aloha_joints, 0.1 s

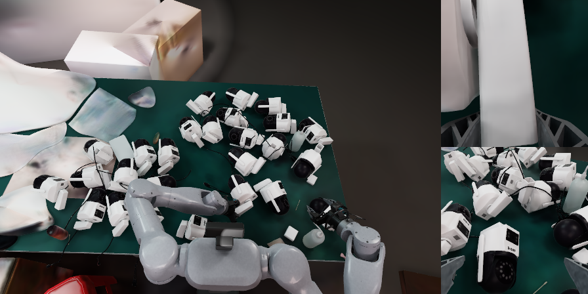R joints 15 56 -9 -127 55 31 51, 256 -396 322, 76 33 -56, 40 -92 0, 82. L joints 19 -59 24 -109 -83 28 16, 288 -80 46, 11 -54 -83, -92 -37 12, 36. Camera -112 27 1341, 53 -1 -85, 3 -100 3
[0.331, -1.026, 0.415, -1.895, -1.455, 0.497, 0.272, 0.43, 0.256, 0.979, -0.151, -2.225, 0.955, 0.546, 0.883, 0.99]

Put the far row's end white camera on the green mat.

[0.344, -1.033, 0.424, -1.877, -1.444, 0.487, 0.264, 0.00, 0.256, 0.979, -0.151, -2.225, 0.955, 0.546, 0.883, 0.99]
